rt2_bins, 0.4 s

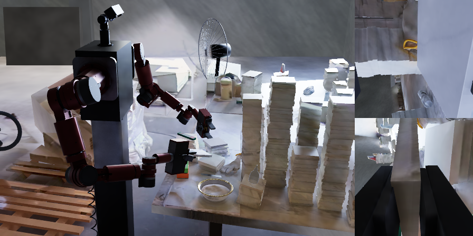R 416 -118 135, 58 77 -24, -13 -21 -97, 10. L 492 281 81, 46 -86 -23, -11 20 -97, 64. Camera 535 -1769 916, -11 93 -34, 99 11 0

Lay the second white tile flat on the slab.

0 91 79 102 133 126 29 255 127 130 129 128 128 128 48
